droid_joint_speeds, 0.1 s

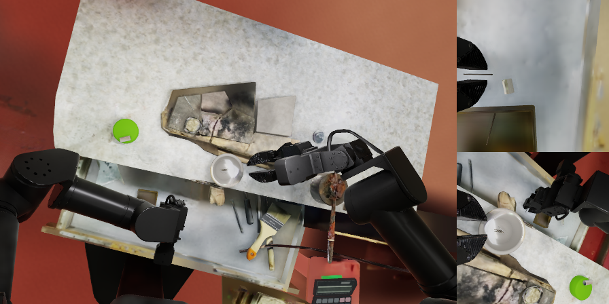R joints -83 -72 91 -121 -25 16 70, 331 -170 114, -22 45 -87, 89 45 0, 17. L joints -47 19 -113 -99 -52 11 -68, 157 -18 -209, 0 0 -100, 0 100 0, 13. Camera 297 73 860, 8 -22 -97, 22 -95 23

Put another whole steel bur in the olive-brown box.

[0.00, 0.00, 0.00, 0.00, 0.00, 0.00, 0.00, 0.83, 0.01, -0.02, 0.00, 0.04, 0.00, -0.02, 0.01, 0.88]
